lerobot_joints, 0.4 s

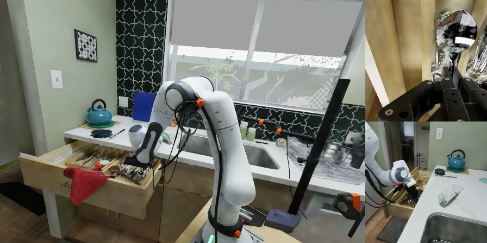R joints 31 21 -31 -133 -26 159 89, 559 -42 -105, 16 -33 -93, 89 45 -1, 8. Camera -120 500 484, 58 -77 -27, -77 -62 11
{"j1.pos": 31.3, "j2.pos": 21.2, "j3.pos": -31.0, "j4.pos": -132.6, "j5.pos": -26.1, "j6.pos": 159.1, "j7.pos": 88.6, "grip.pos": 9}

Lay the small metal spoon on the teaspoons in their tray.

{"j1.pos": 30.5, "j2.pos": 23.1, "j3.pos": -30.8, "j4.pos": -130.6, "j5.pos": -24.3, "j6.pos": 159.0, "j7.pos": 86.8, "grip.pos": 0}
